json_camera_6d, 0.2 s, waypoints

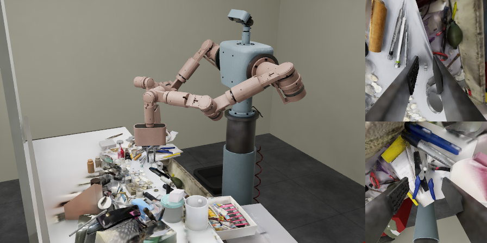R -143 100 2116, 11 94 32, 12 -33 94, 58. L -154 185 1859, 0 91 42, 100 -3 6, 23. Camera 908, 0 -94 -34
{"right": {"position": [-0.143, 0.100, 2.116], "rotation": [-0.987, 0.060, 0.148, 0.120, -0.330, 0.936], "gripper": 0.058}, "left": {"position": [-0.154, 0.185, 1.859], "rotation": [-0.069, -0.422, 0.904, 0.998, -0.028, 0.063], "gripper": 0.023}}

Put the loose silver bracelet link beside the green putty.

{"right": {"position": [-0.143, 0.100, 2.116], "rotation": [-0.987, 0.060, 0.149, 0.121, -0.330, 0.936], "gripper": 0.058}, "left": {"position": [-0.153, 0.189, 1.861], "rotation": [-0.068, -0.421, 0.904, 0.998, -0.028, 0.062], "gripper": 0.022}}
